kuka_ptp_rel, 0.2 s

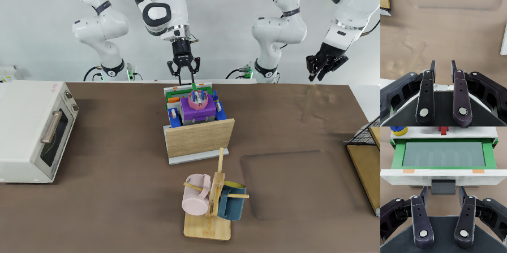R joints 19 -30 40 -154 -41 157 86, 298 -23 181, 69 15 -71, 20 -98 -2, 51. L joints -19 -28 11 -124 5 97 -10, 410 430 316, 0 0 -100, 11 -99 0, 28. Camera 1031 -35 884, -58 3 -81, 1 100 2

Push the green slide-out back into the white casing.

R: PTP_REL {A1 -0.37, A2 0.43, A3 -0.10, A4 0.52, A5 -0.23, A6 0.00, A7 -0.23}
R: GRIP(51.1)
L: GRIP(28.0)
